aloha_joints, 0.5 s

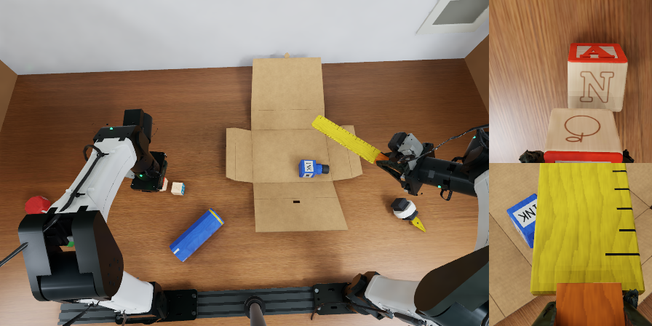R joints -38 89 68 -65 -52 -85, 301 -313 192, 52 59 -62, 76 -65 1, 20. L joints 0 102 71 -60 0 -81, 311 252 72, -2 0 -100, 99 -13 -2, 29. Camera 68 20 797, 37 -1 -93, -4 -100 -1
[0.008, 1.777, 1.242, -1.052, 0.004, -1.420, 0.29, -0.664, 1.549, 1.186, -1.134, -0.908, -1.491, 0.20]

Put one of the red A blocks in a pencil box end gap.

[0.305, 1.737, 1.331, -1.138, 0.009, -0.957, 0.24, -0.664, 1.549, 1.186, -1.134, -0.908, -1.491, 0.16]
